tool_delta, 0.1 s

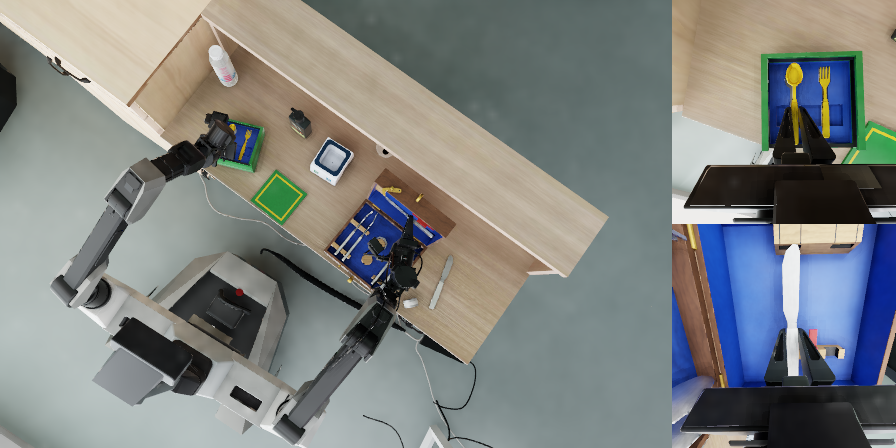R 206 1344 171, 19 6 98, 4 -100 5, 14. L -319 1425 412, 11 86 49, 97 2 -25, 9. Camera 1499, 0 99 12, 100 0 0

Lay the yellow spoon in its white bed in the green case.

R500500500500500500486 L500500500500500500491
